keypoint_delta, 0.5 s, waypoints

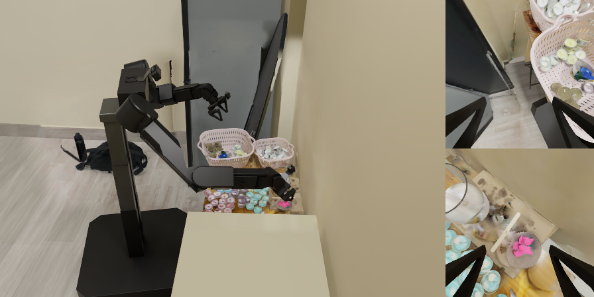R 279 1179 1366, 43 84 33, 58 2 -81, 95. L 4 1094 1935, 54 82 -17, -30 0 -95, 99. Camera 1255, 0 56 83, 100 0 0

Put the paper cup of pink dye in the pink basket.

R498555481504501497500498505 L500500500501500504499500496
